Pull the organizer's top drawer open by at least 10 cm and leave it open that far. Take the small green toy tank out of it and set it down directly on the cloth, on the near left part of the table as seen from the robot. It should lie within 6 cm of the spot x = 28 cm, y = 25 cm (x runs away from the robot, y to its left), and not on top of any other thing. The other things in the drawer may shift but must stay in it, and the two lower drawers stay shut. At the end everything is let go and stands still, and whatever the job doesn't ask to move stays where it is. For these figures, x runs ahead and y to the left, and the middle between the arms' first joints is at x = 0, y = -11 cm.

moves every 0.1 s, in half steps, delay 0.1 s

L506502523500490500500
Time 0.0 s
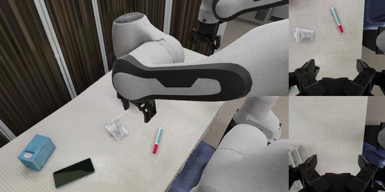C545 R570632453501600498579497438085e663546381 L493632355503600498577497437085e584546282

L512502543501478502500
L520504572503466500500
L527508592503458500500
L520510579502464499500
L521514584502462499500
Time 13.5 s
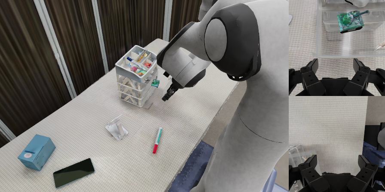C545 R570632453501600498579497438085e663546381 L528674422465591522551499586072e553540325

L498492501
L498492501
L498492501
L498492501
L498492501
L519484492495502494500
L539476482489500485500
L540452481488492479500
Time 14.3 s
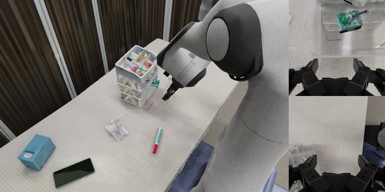C545 R570632453501600498579497438085e663546381 L530673422468593519551499586072e556540323

L530446483490492483500
L522420486489486478500
L509404499487480472500
L501390514485476466500
L474416539488480469500
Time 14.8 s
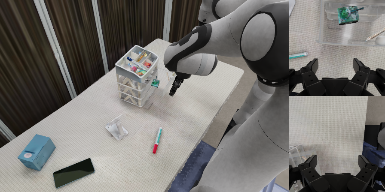C545 R570632453501600498579497438085e663546381 L535659421482598509541499591072e564539317

L451452555488484474500
L441490562490488475500
L450514554491492477500
L450526551490494480500
L452526547491496484500
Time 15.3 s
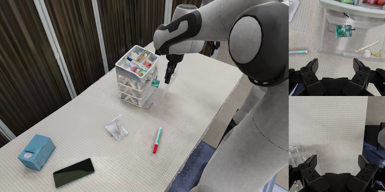C545 R570632453501600498579497438085e663546381 L528651429493600504533499594072e559539320

L456522544493496487500
L459518539495496489500
L463516534494496492500
L466516527495496494500
L470514524496496495500
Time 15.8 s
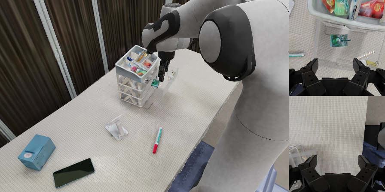C545 R570632453501600498579497438085e663546381 L522652434498600502533499594072e549541327

L471514521495496496500
L471514518495496496500
L471514518495496496500
L475514516496494495500
L479514512496494495500
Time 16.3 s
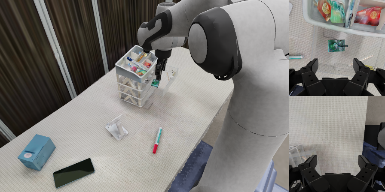C545 R570632453501600498579497438085e663546381 L519653437499600502533499594072e546542329

L483512507496496498500
L485512506
L485510503
L486510505
L488510504
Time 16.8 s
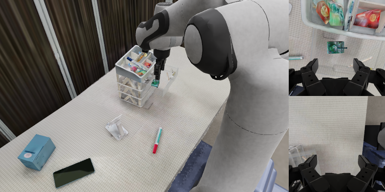C545 R570632453501600498579497438085e663546381 L518653438499600501532500595072e544543330

L491508504
L495506504
hold
hold
L503496498
